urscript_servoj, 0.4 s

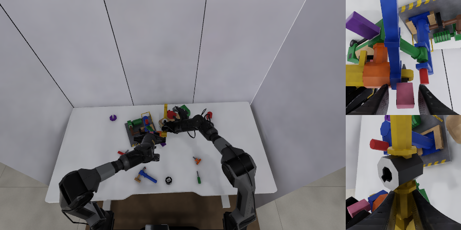R joints 27 112 -86 55 43 -13, 395 23 204, 22 74 -63, 20 -67 -71, 16. L joints -51 91 -64 57 45 99, 354 88 221, 75 0 -66, 3 100 3, 32. Camera -105 -28 1071, 56 1 -83, 2 -100 -1
servoj([0.4790, 1.9619, -1.4979, 0.9528, 0.7527, -0.2305]) # right
rq_move(215) # right
servoj([-0.8819, 1.5885, -1.1169, 0.9874, 0.7873, 1.7271]) # left
rq_move(174) # left

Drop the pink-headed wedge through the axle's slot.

rq_move(255) # right
servoj([-0.9054, 1.5645, -1.1069, 0.9685, 0.8153, 1.7226]) # left
rq_move(98) # left
